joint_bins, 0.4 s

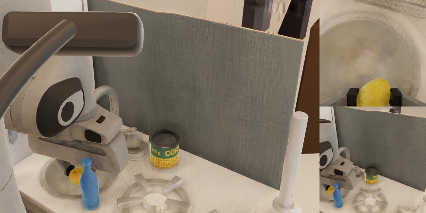R joints 21 48 5 -154 11 202 46, 281 127 21, 0 0 -100, 24 -97 0, 35. Camera -170 -389 590, 69 49 -53, 58 -81 0

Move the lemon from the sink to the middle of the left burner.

92 98 117 108 108 117 111 106
